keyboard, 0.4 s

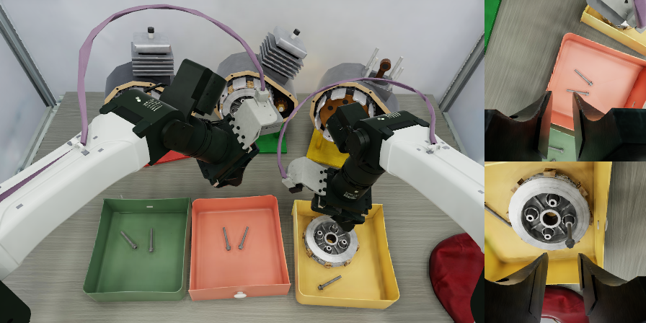R 206 611 325, -17 98 3, 19 0 98, 32. L -9 517 362, 60 76 26, 39 1 -92, 23. Camera 709, 0 80 60, 100 0 0

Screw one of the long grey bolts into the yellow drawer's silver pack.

R> f1
